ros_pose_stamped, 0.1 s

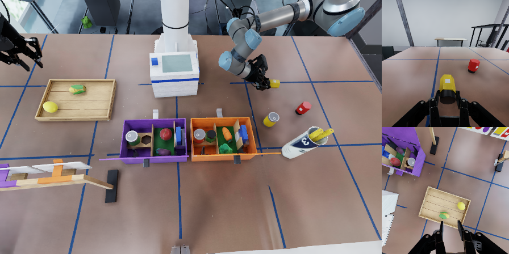R 349 -508 296, 1 0 -100, 32 -95 1, 40. L 256 489 49, 6 86 -50, 100 -7 1, 47. Camera 850 -8 793, -43 7 -90, 7 100 5
right_pose: {position: {x: 0.3495, y: -0.5083, z: 0.2956}, orientation: {x: 0.987, y: 0.163, z: 0.002, w: 0.003}}
right_gripper: {position: 0.0401}
left_pose: {position: {x: 0.2559, y: 0.4892, z: 0.0492}, orientation: {x: -0.632, y: -0.592, z: -0.368, w: 0.340}}
left_gripper: {position: 0.0474}

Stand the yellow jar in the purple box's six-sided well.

right_pose: {position: {x: 0.3495, y: -0.5083, z: 0.2955}, orientation: {x: 0.987, y: 0.163, z: 0.002, w: 0.002}}
right_gripper: {position: 0.0402}
left_pose: {position: {x: 0.2560, y: 0.4892, z: 0.0708}, orientation: {x: -0.631, y: -0.593, z: -0.368, w: 0.339}}
left_gripper: {position: 0.0071}
